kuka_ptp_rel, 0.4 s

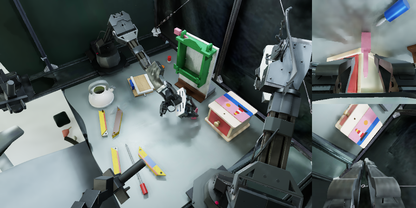R joints -55 -38 11 1 88 81, 186 -326 358, 37 26 -89, 62 64 45, 0. L joints 5 41 -14 51 43 97, 162 -134 47, 56 -41 -72, 58 81 -1, 32. Camera -311 -529 794, 35 55 -76, 84 -55 -1

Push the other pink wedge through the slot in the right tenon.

R: PTP_REL {A1 -0.01, A2 -0.01, A3 0.01, A4 0.06, A5 0.03, A6 -0.09}
R: GRIP(0.4)
L: PTP_REL {A1 0.01, A2 -0.15, A3 0.09, A4 0.42, A5 -0.02, A6 -0.62}
L: GRIP(0.0)
